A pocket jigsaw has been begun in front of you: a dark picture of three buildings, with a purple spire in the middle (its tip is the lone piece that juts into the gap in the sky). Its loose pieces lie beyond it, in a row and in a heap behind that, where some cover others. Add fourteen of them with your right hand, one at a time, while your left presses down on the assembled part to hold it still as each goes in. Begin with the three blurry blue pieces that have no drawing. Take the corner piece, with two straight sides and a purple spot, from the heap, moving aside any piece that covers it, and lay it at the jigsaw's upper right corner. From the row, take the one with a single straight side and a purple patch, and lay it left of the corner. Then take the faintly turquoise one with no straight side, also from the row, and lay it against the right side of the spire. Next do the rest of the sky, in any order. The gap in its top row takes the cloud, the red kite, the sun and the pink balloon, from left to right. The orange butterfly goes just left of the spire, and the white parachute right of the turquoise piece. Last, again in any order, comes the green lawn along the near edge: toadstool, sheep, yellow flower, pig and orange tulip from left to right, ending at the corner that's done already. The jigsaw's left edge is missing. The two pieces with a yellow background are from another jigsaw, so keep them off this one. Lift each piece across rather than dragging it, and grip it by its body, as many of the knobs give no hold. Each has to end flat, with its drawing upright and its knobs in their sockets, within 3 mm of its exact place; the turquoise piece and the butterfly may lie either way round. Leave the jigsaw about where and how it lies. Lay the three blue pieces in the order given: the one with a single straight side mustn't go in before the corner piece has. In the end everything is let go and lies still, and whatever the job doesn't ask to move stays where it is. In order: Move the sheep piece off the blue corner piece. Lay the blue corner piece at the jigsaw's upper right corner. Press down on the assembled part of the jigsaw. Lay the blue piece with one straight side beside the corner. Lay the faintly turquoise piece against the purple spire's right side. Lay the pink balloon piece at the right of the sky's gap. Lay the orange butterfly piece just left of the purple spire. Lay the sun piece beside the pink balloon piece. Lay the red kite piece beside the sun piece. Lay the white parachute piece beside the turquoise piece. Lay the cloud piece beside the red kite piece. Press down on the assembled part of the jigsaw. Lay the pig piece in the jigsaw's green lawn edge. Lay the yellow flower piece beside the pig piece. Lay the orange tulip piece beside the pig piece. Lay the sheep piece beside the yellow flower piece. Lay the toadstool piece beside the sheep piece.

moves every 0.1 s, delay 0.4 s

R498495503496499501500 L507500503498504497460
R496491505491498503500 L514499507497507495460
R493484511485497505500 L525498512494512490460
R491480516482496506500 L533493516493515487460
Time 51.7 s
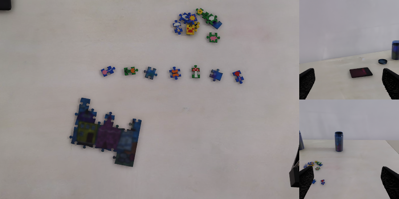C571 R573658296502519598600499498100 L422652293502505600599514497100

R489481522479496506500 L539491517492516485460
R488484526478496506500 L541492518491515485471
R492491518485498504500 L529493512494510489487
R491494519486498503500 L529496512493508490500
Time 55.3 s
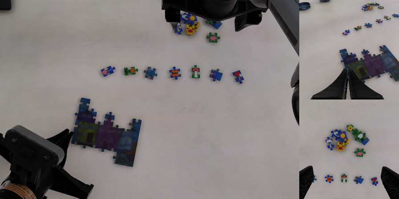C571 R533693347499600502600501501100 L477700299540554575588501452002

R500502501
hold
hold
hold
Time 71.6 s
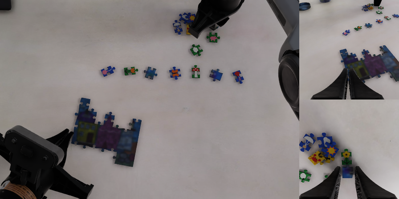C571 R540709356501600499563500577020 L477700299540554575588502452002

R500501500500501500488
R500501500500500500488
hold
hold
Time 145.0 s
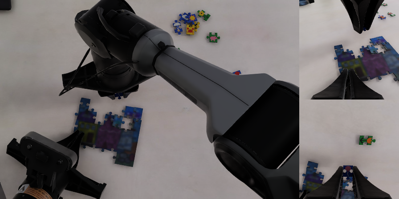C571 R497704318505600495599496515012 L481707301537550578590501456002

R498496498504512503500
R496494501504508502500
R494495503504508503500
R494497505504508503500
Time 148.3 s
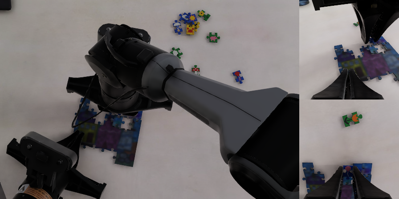C571 R498707313501600500599499483013 L481707301537550578590501456002

R500504497
R501502498
hold
hold
hold
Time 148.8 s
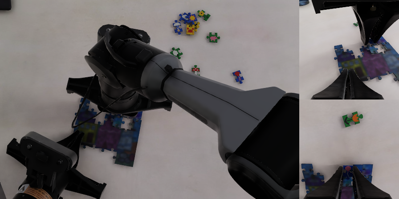C571 R498708313501600500599499483013 L481707301537550578590501456002

R501501499
R501501498
R501501498
hold
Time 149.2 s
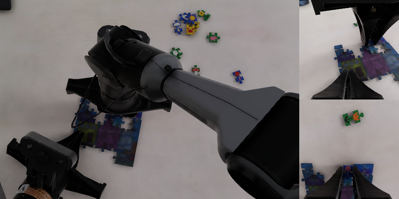C571 R497708313501600500599499483013 L481707301537550578590501456002

hold
hold
hold
hold
hold
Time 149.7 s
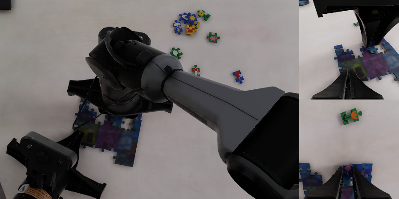C571 R498708312501600499599499483013 L481707301537550578590501456002

hold
R500499500
R499498500
R499498500
R500498501
R500498501
hold
R500498501501501500506
R500498501501501501506
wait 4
R500498500
R500495500
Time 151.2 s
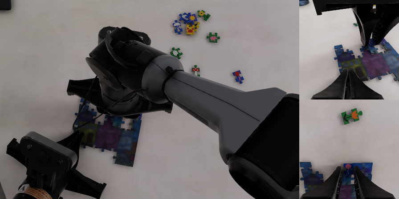C571 R498708312500600500599499483017 L481707301537550578590501456002

R500490500
R500485500
R506482505500496499500
R513481509500492499500
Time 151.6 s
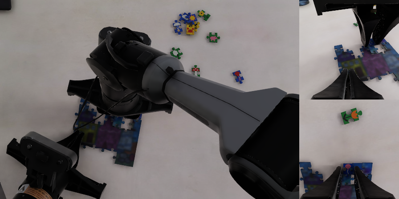C571 R498708312500600500598500483017 L481707301537550578590501456002

R524486517500490499500
R532491523499490499500
R536495525499491499500
R537500523499491499509
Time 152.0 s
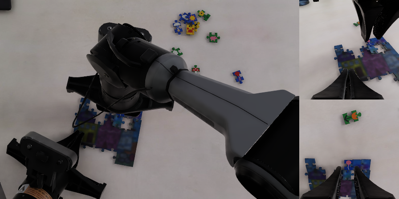C571 R498704313500600500599500484017 L481707301537550578590501456002

R535502521499492499509
R530503518499492499500
R525503515499493499500
R516503508499495499500
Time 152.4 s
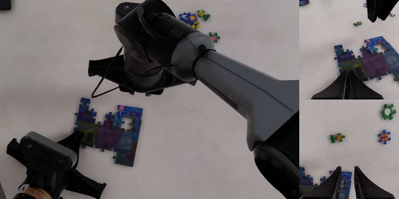C571 R507701321499600501600501494020 L481707301537550578590501456002

R512506506499495499500
R511508505499494499500
R511510506499494499500
R510511506499494499500
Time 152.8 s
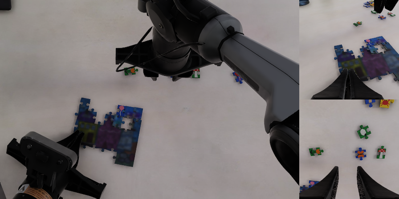C571 R516701327500600500600500501026 L481707301537550578590501456002

R508510504499496499500
R505510502499495500500
R503512500499495500500
R502514500499494499500
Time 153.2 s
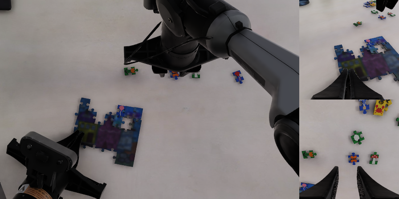C571 R519702329500600500600500506026 L481707301537550578590501456002

R502514500499494499500
R502511500499495499500
R502508500499497499500
R502506500
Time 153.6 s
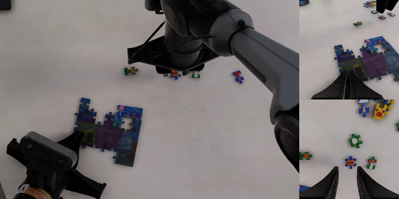C571 R520704330500600500599500511026 L481707301537550578590501456002

R502506499
R502505499
R501505499
R501504500
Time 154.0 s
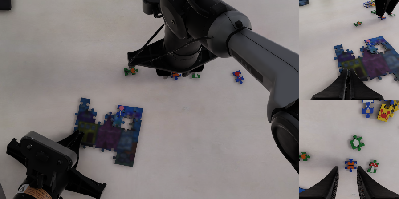C571 R520705330500600500599500515026 L481707301537550578590501456002

R501503500
hold
hold
hold
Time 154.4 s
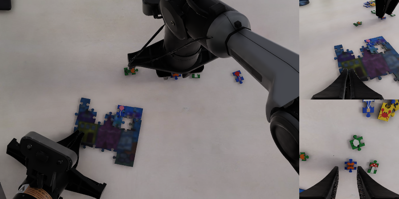C571 R520706329500600499599500515026 L481707301537550578590501456002

R502502501
R503504502
R503507502
R502509501
R501507500
R501504499
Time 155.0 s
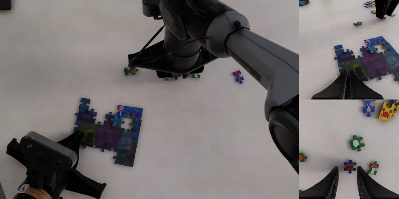C571 R521707330500600499599500516026 L481707301537550578590501456002

R501502499
hold
hold
hold
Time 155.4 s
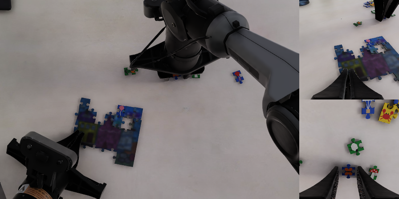C571 R521709330500600499599500516026 L481707301537550578590501456002

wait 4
R501501500500500500487
R501501500500500500487
R500501499500500500493
hold
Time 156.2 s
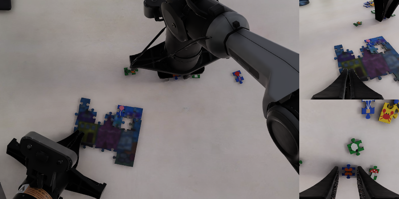C571 R521709330500600500599500516026 L481707301537550578590501456002

hold
hold
R499498499499500500506
R499496499
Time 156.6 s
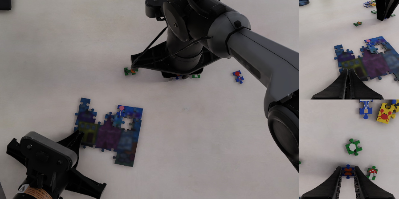C571 R522709330500600500599500515017 L481707301537550578590501456002

R499490499
R499484499
R495479498500492500500
R491473498501484501500
R480473494502478501500
R472476489502476501500
R467482485502476501500
R466486484501476501500
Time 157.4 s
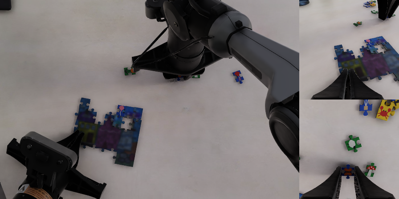C571 R522708329501600498598499519017 L481707301537550578590501456002

R466488484501476501500
R467489484501476501500
R467491484501476500500
R467492483501476500500
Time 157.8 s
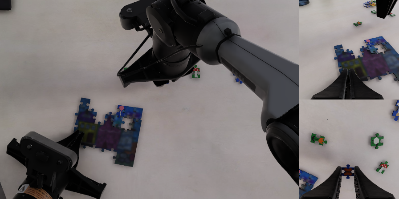C571 R515704325501600499590500544017 L481707301537550578590501456002

R467493483501476500500
R468494483501476500500
R478494489500483500500
R480494490500485500500
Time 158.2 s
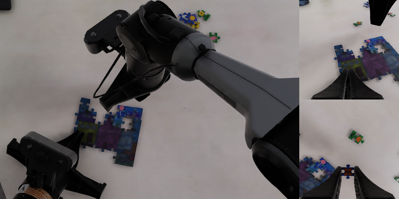C571 R505703319500600500574500567017 L481707301537550578590501456002

R480494490500486500500
R479494489500486500500
R484494492500490500500
R488497494500488500500
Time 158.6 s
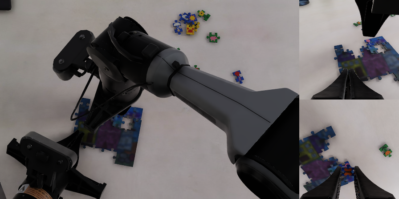C571 R497703314500600500556500583017 L481707301537550578590501456002

R490499496500486499500
R490500496500485500500
R491498497501490500500
R492498498501490500500
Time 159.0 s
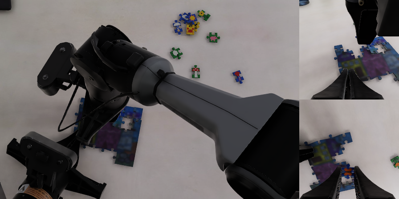C571 R493703311500600500544500590017 L481707301537550578590501456002

R494500499501490500500
R495502500500488500500
R495503500501488501500
R495501500501491501500
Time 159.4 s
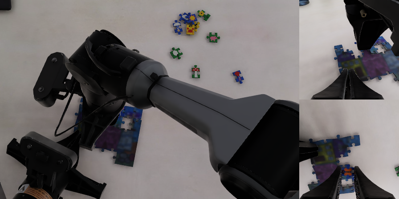C571 R491705310502600500532500595017 L481707301537550578590501456002

R495498500501495501500
R496497500
R496496500
R496496500
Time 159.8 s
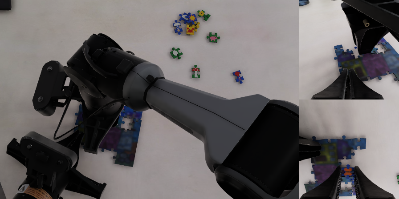C571 R491707310502600500521500598017 L481707301537550578590501456002

R496496500
R496496500
R497497500
R498497500
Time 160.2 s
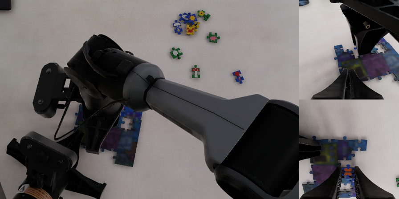C571 R491707310502600500518500598017 L481707301537550578590501456002

R499498500
hold
hold
hold
R499500500
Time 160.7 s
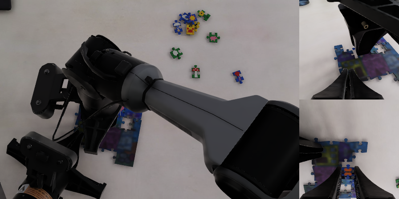C571 R490707309501600500517500598017 L481707301537550578590501456002

R499501500
R499502499
R499503498
R499504498
R500505498
R500505498
R500506498499500500500
R500506498
R501506498
R501505498
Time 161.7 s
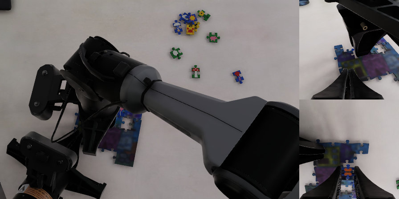C571 R489707309501600500517499599017 L481707301537550578590501456002

R501505498
R501505498
R501505498
R501504498
R501502499
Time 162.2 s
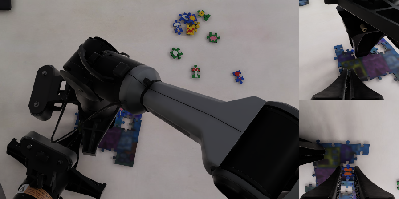C571 R489707309501600500517500599017 L481707301537550578590501456002

hold
hold
hold
hold
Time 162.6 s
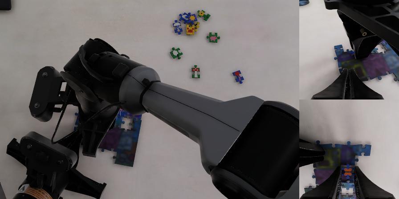C571 R489708309501600500517500599017 L481707301537550578590501456002

R499500501
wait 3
R499499501
R498498501
R499499501
hold
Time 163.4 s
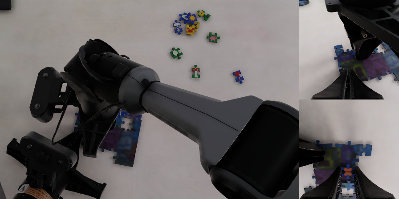C571 R490709308502600499517500599017 L481707301537550578590501456002

hold
hold
R499499500
R500498500
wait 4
R500499500500500500514
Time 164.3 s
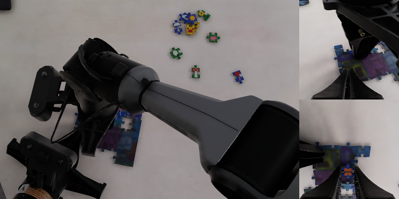C571 R489708309501600500517500599017 L481707301537550578590501456002

R500499500500500500506
hold
hold
hold
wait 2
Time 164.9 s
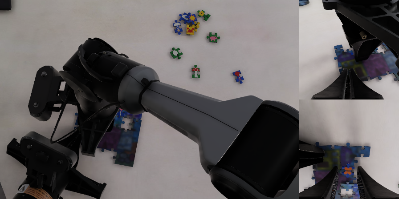C571 R489708309501600500517500599025 L481707301537550578590501456002

R500497500
R500495500
R500489500
R500484500
R505480506501508501500
R510479512501515501500
R520484522500519501500
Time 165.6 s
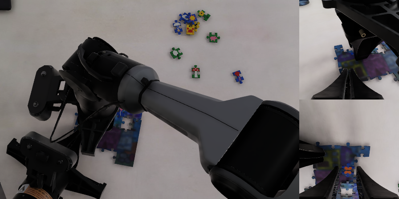C571 R489708309501600500517500599024 L481707301537550578590501456002

R527489531500520500500
R530492534500519500500
R531495534500518500506
R531498534500517500506
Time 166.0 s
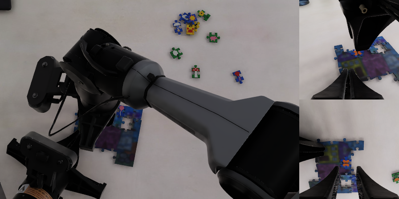C571 R490702311501600500524500597024 L481707301537550578590501456002

R531501534500517500500
R531503533500517500500
R531505533499517500500
R531505532499517500500
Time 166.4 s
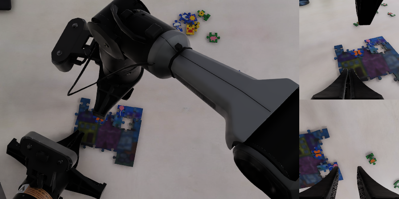C571 R499700322500600500543500590027 L481707301537550578590501456002

R531505532499517499500
R531505532499518499500
R531504532499517500500
R532504532500517500500
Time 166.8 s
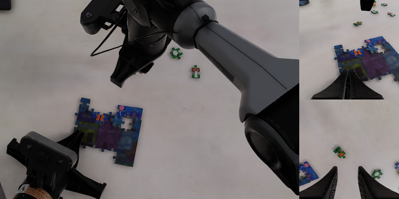C571 R508700333499600501558500581029 L481707301537550578590501456002

R531504530501516501500
R527504526501515501500
R522504521501512501500
R514504513500508500500
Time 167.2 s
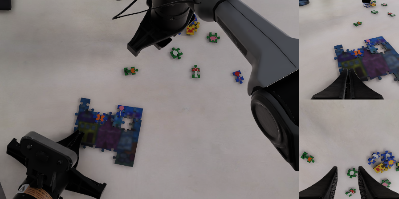C571 R516700345499600501572500569029 L481707301537550578590501456002

R511506510499510500500
R510508508499512500500
R511509508499513500500
R511508508499512500500
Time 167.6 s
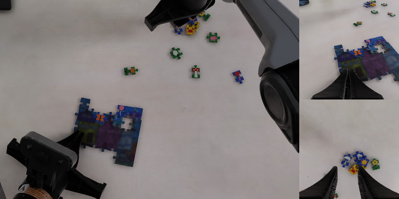C571 R524701353498600503581499559029 L481707301537550578590501456002

R509506506500509500500
R506507503499510500500
R505509502498511500500
R504512501498513500500
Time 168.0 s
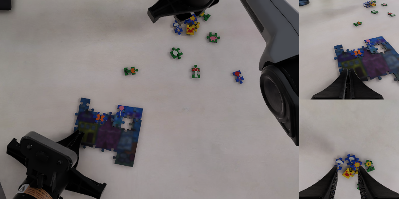C571 R526702356498600503587500550029 L481707301537550578590501456002

R504512501498513499500
R504508501498510499500
R504505501499506500500
R504503500499503500500
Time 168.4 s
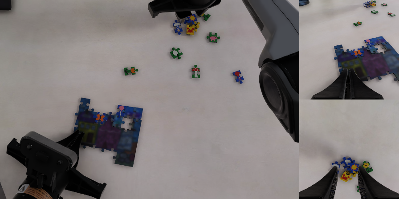C571 R527704357499600502591500541029 L481707301537550578590501456002

R504502501
R504502501
R504502501
R504503500
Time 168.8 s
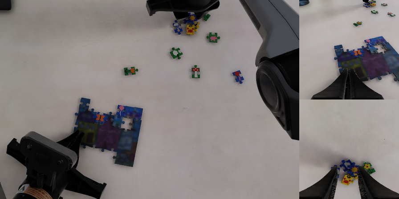C571 R527706357499600501594501533029 L481707301537550578590501456002

R502502500
hold
hold
hold
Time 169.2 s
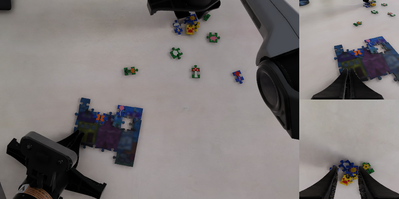C571 R527706357499600501595501532029 L481707301537550578590501456002

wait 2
R502502499
R504503499499501499500
R504504499
R503503499
R502505499
R501507500
R501507500
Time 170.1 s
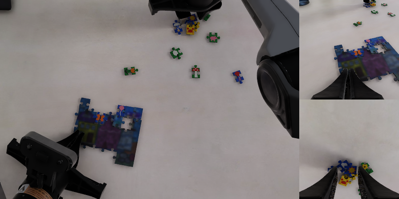C571 R528707357499600500595501531029 L481707301537550578590501456002

R501505500
R501503499
R501502499
R501502500
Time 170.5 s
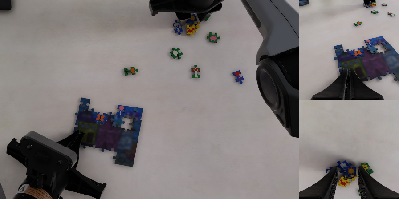C571 R528708357500600499595501531029 L481707301537550578590501456002

R501502500
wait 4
R501501500500500500484
R501501500499500500484
R500501499499500500492
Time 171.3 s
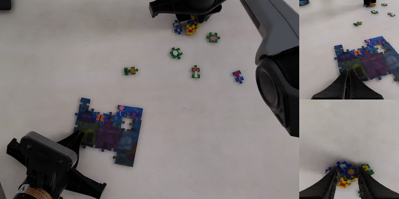C571 R528709357500600499595501531029 L481707301537550578590501456002

hold
hold
hold
R500498500500500500506
